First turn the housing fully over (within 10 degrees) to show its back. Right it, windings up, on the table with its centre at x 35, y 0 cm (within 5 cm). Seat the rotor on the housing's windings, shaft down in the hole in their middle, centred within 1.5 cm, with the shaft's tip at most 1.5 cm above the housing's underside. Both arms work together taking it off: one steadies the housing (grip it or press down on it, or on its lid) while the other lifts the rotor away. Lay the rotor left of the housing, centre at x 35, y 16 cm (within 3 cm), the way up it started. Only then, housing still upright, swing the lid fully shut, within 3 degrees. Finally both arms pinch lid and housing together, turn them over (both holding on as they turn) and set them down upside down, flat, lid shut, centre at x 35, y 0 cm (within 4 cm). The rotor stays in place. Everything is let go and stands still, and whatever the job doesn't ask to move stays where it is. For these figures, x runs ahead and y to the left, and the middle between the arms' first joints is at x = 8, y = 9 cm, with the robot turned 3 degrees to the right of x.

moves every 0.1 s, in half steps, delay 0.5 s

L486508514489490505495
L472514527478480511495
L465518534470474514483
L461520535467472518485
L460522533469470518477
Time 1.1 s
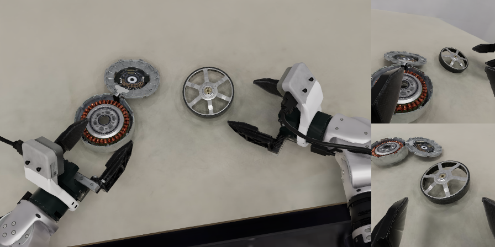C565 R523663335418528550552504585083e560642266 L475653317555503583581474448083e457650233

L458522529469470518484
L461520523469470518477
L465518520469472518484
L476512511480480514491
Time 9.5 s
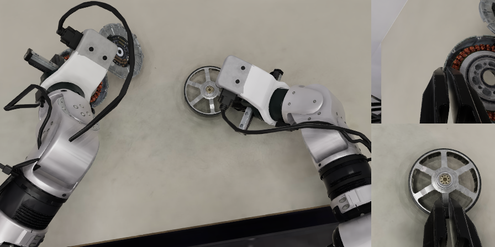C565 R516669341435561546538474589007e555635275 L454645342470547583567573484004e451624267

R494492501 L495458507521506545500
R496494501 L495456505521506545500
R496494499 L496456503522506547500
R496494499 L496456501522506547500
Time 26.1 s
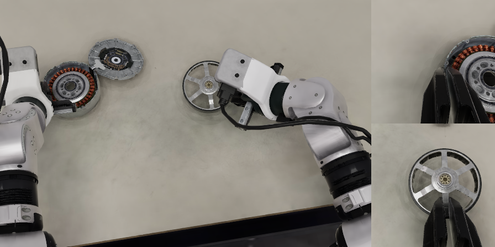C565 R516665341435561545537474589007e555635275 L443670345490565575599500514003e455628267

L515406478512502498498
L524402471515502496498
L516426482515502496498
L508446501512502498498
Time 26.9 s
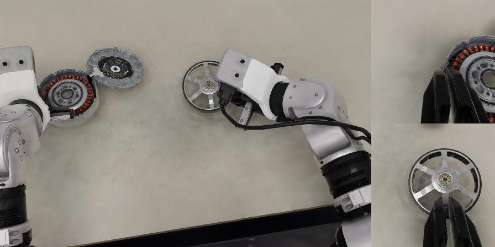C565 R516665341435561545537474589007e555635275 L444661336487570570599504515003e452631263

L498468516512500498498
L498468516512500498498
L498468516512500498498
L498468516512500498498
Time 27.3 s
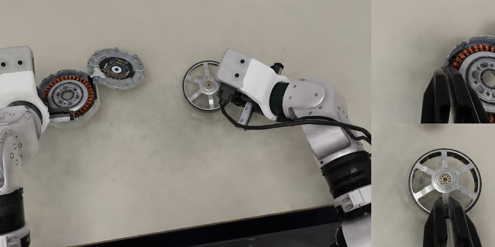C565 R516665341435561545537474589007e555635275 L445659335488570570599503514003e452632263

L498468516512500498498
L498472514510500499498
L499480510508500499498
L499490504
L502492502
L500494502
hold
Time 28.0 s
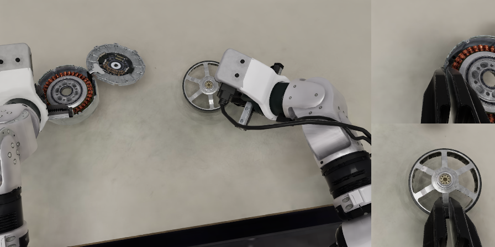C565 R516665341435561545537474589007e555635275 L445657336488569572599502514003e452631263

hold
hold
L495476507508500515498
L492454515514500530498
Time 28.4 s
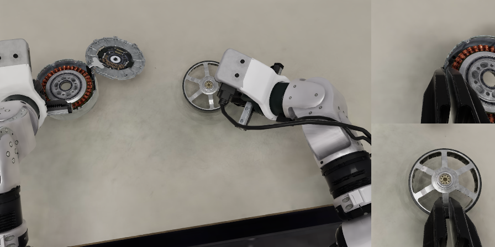C565 R516665341435561545537474589007e555635275 L445655337488567573599502514003e452631263

L488440517519500543498
L486438516518498547498
L488438515518498549498
L490440513518498549498
L491444509516498548498
L489444507516496550498
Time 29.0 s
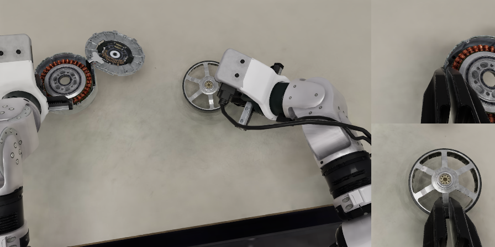C565 R516665341435561545537474589007e555635275 L445651339484562577599509513003e452631263

L489446505516494550498
L492446503518494551498
L492446501518494551498
L492446499516494550498
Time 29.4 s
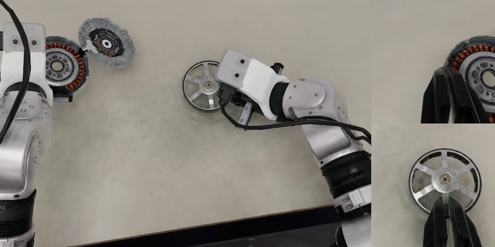C565 R516665341435561545537474589007e555635275 L443643341470549582593533514003e451630263

L492452497516492550498
L491452495516492552498
L493450493516492552498
L493452489516490552498
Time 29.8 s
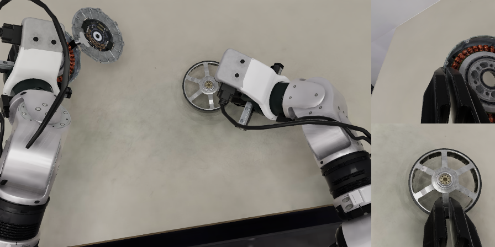C565 R516665341435561545537474589007e555635275 L442636342459532585581556517003e451630263

L496454487518490553498
L496454485518490553498
L494454483518490553498
L496456481518490553498
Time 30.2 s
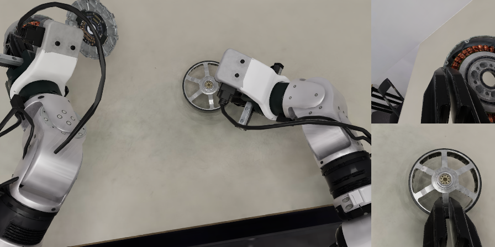C565 R516665341435561545537474589007e555635275 L442630342452515587563575522003e450629263

L499458480520490553498
L499460476520490553498
L501462474520490553498
L502462472522490553498
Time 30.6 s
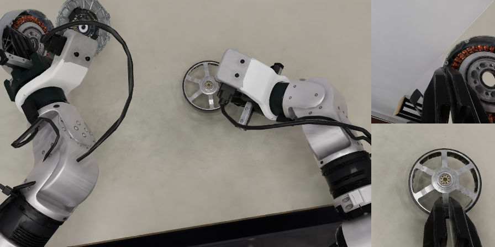C565 R516665341435561545537474589007e555635275 L442625341450496586540588527003e449629262

L504464470522490553498
L504466468523490553498
L507468465523490553498
L507468463523490553498
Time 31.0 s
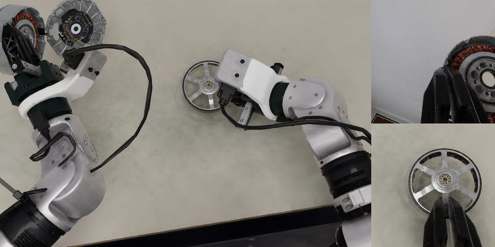C565 R516665341435561545537474589007e555635275 L443621339453477585515593533003e447628261

L511470461525490554498
L513472459528490552498
L515474458528492552498
L516476456528492552498
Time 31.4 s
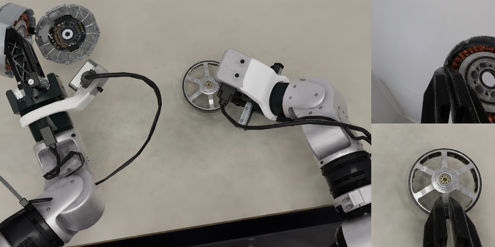C565 R516665341435561545537474589007e555635275 L445618336461459582489591541003e446629260

L520478452527492554498
L524482451527494554498
L527484449527494554498
L529486447528496552498
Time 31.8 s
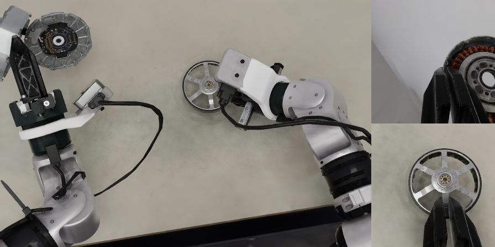C565 R516665341435561545537474589007e555635275 L448615331474442577466580549003e445629258

L533488448525498554498
L533490450525498554498
L523492465519498539498
L522494469518498536498
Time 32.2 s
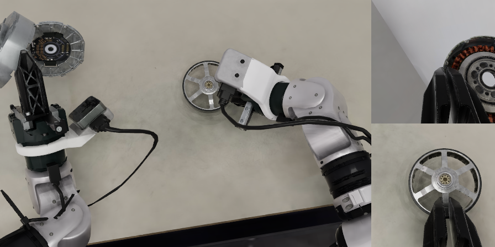C565 R516665341435561545537474589007e555635275 L452613325491429570447563557003e443630256

L520496468515498538498
L518494470516498536498e492502485
L517494474516498534498e492502487
L517492478516500534498
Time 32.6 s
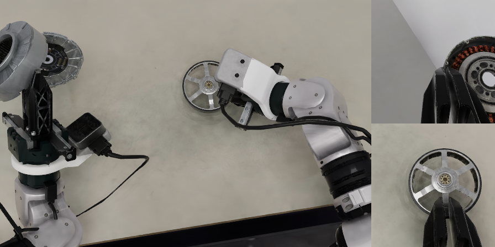C565 R516665341435561545537474589007e555635275 L457612318512422562435541564003e442630254

L515488478518500535498
L510492483515498528498
L512496483515500528498
L512496481516500532498
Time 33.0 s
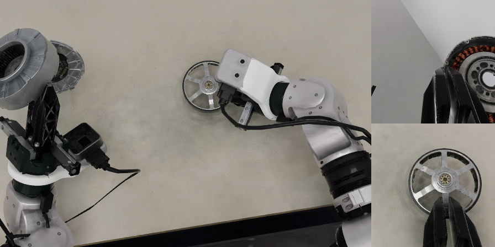C565 R516665341435561545537474589007e555635275 L461612314527423558431527567003e440629252

L512494481518500535498
L508496487515500524498
L503496490510498515498
L499496494509496509498
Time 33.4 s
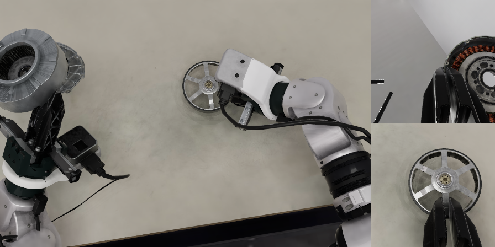C565 R516665341435561545537474589007e555635275 L464611312539425554430514570003e439628251

L499494494509496507498e501508494
L497494494509496505498e501510494
L497494494509494505498
L497492494510494503498
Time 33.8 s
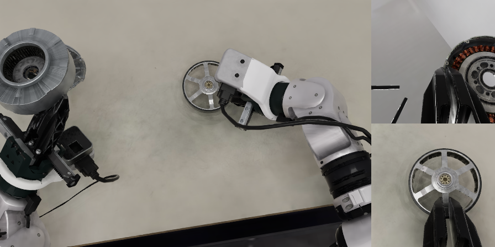C565 R516665341435561545537474589007e555635275 L466611311550429549431501572003e438626251

L497494494510494503498
L497494494510494503498
L495494493510494503498
L495494493509494505498
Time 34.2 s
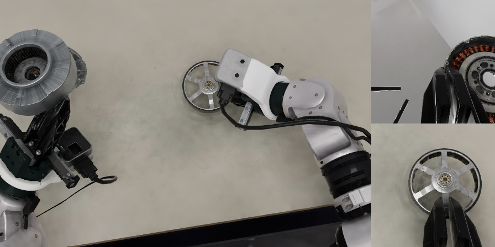C565 R516665341435561545537474589007e555635275 L466611311552430549431500573003e438626251

L495494493507494505498
L495496493507494505498
L497496494507494505498
L497496494509494505498
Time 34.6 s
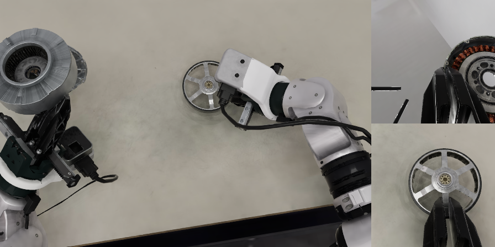C565 R516665341435561545537474589007e555635275 L466611311552430549431500573003e438627251

L497496494509496505498
L497496494509496505498
L495494493508494503498
L493494495508494503498
L495494493508494503498
L495494493510494503498
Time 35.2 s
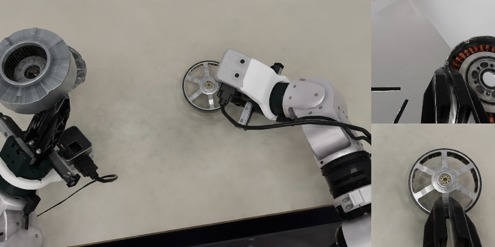C565 R516665341435561545537474589007e555635275 L466611311552430549431500572003e438626251

L495494493510494503498
L493494493509494505498
L493494493509494505498
L493494495508494503498
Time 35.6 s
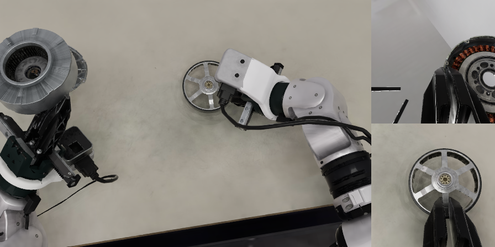C565 R516665341435561545537474589007e555635275 L466611311552430549431500573003e438626251

L493494495508492503498
L493494495508492503498
L493494493510494503498
L495496493509494505498
L495496493509494505498
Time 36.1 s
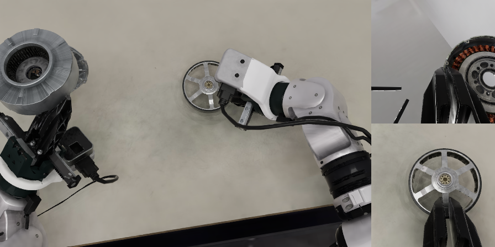C565 R516665341435561545537474589007e555635275 L467611311552430548432500573003e438626251

L493496495508494503498
L495494495508494503498
L495494495508494503498
R525492491494504503494 L487488504495496495498
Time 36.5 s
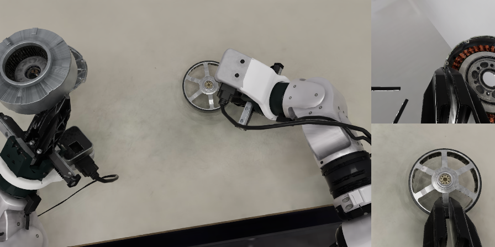C565 R516665341435561545537474589007e555635275 L466611311552430549431500573003e438626251

R549480482489508509494 L482482514481498488498
R567478478484514512494 L482484516474500483498
R571482479484516514494 L484486514476502483498
R571488481484516514494 L486488512480500483498
R575486481484516512494 L486488512484500486498
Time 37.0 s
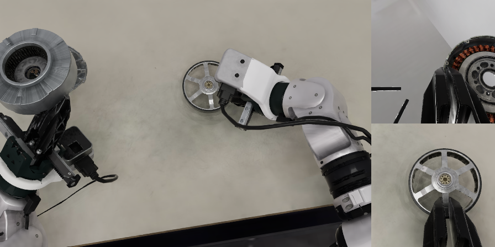C565 R516665341436562545537474589007e556635275 L466611311551430550431501572003e438626250

R575486479482518512494 L487488510484502484498
R573486477482518512494 L487488510484502484498
R574486475485518510494 L487486510484502482498
R578486476485518510494 L487482510484502482498
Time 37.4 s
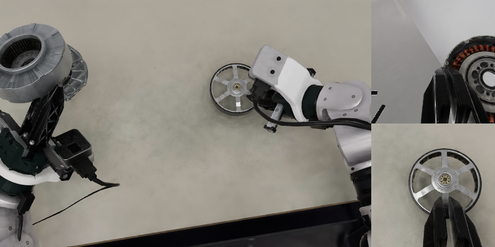C565 R528662338437563545545483587007e563635272 L464610315545435561434521572003e435622249

R565488480489516509494 L487482508488502484498
R536492488493510507494 L487484508486502482498
R515498494496504503494 L489486511483504478498
R506500497 L486488512479504473498
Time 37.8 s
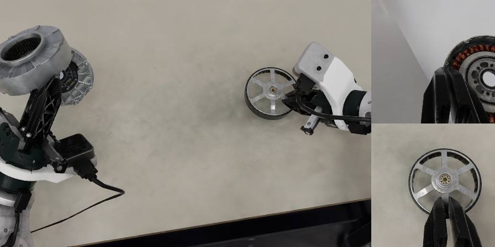C565 R541661335438564546555493583007e569634268 L463611318541442570440541569003e433619247

R506500497 L488488513477504471498
R506500497 L490490513477504471498
R506500497 L492490513478504469498
R506500497 L493490511480502469498
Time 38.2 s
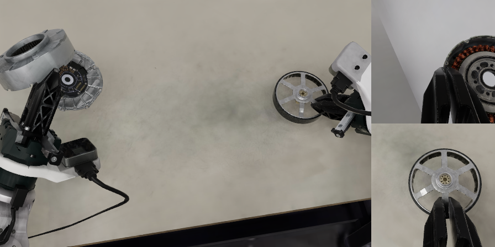C565 R550659332440564547561499579007e574633266 L462612320537449578448558563003e432616246

R506500497 L493492511480502469498
R506500497 L493492511480500469498
R506500497 L495494511480500469498
R506500497 L495494509480500467498
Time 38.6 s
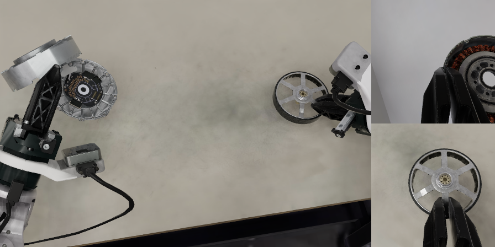C565 R550659332440565547561500579007e574633266 L462615322532460586463578550003e431613244

R504500499 L495496509480500467498
R504502499 L497496510480498467498
R504502499 L497498510478498467498
R504502499 L499500510478496467498
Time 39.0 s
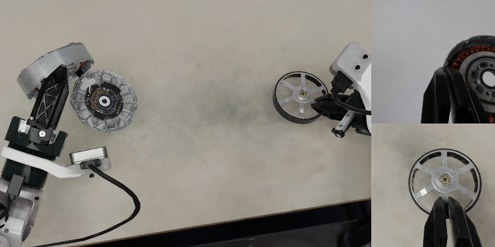C565 R551659332440565547561500579007e574633266 L464618324529472592482592534003e431611243

L501502508478496467498e500514500
L503504508480494467498e502518502
L503500508480494465498
L505502507480492467498
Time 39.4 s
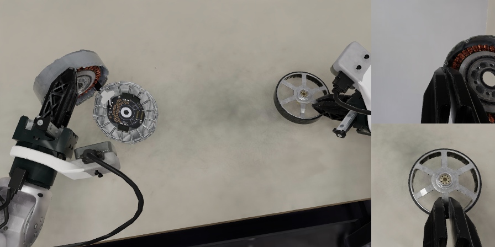C565 R551659332440565547561500579007e574633265 L466622324526485595502599515003e430611243

L507510505476492467498
L512514503476490467498
L509514505476490467498
L512514503476488467498
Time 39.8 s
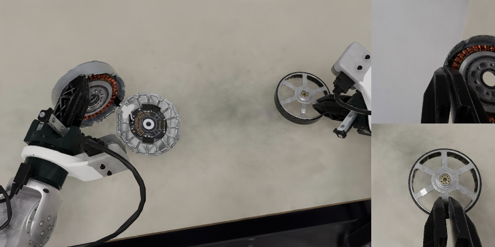C565 R551659332440565547562500579007e574633265 L469627324525499597522597496003e431612243

L514516502476488467498
L520520499474486466498
L518520498476484467498
L521522497474484468498
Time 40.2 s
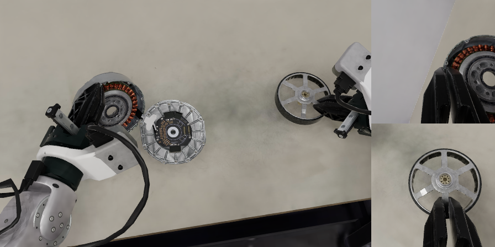C565 R551659332440565547562500579007e574633265 L473632323525512596541588478003e431614245

L525524493474484468498
L530532490472482470498
L534534488472482470498
L536538484470480470498
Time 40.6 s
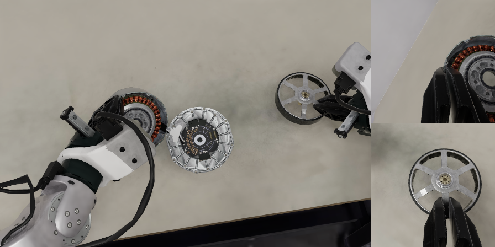C565 R551659332440565547562500579007e574633265 L479638321525526593559573464003e434618248

L536542482469478472498
L543544479469478474498e559562513
L545546476471480476498e564562506
L531536482478482483498
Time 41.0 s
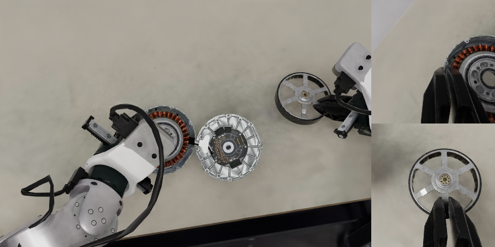C565 R551659332440565547562500579007e574633265 L488644318526539589573552456003e438624253

L529534481482482486498
L539536477480482483498
L550542470478484481498
L533532478485490490498
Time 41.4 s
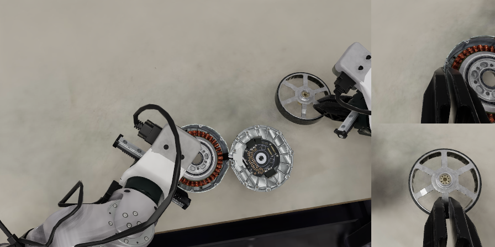C565 R551659332440565547562500579007e574633265 L498650312526550582584530455003e447633257

L524526483489490493498
L527524481491492493498
L533524478489494491498
L528520483491494495498
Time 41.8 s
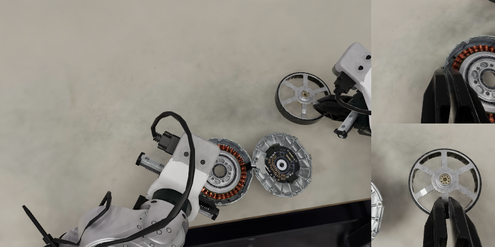C565 R551659332440565547562500579007e574633265 L506656309524557579590516460003e455640257

L522516489495494495498
L520516488495496495498
L518514488494496497498
L520512488495496495498
